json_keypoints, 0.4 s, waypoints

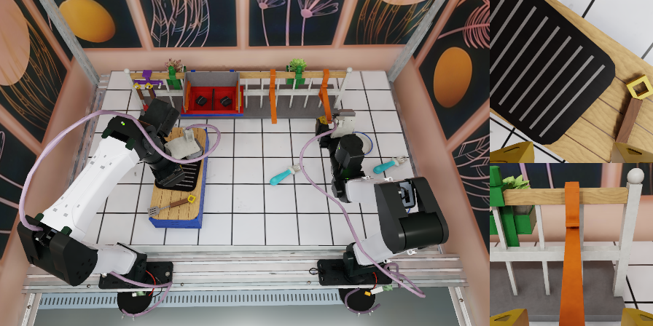R 410 -268 165, 99 -1 -10, -1 -100 0, 48. L 233 189 196, 18 -12 -98, -85 -52 -10, 36. Camera -164 1 945, 48 0 -88, -1 -100 0
{"right": {"points": [290.9, -266.9, 177.4, 410.7, -234.2, 165.3, 409.9, -302.3, 165.4]}, "left": {"points": [211.5, 202.7, 313.2, 209.5, 174.3, 193.4, 257.0, 203.1, 198.7]}}

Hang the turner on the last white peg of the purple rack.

{"right": {"points": [290.9, -266.9, 177.4, 410.7, -234.2, 165.1, 409.9, -302.5, 165.2]}, "left": {"points": [193.1, 191.4, 289.5, 171.9, 176.0, 169.0, 222.2, 202.3, 170.2]}}
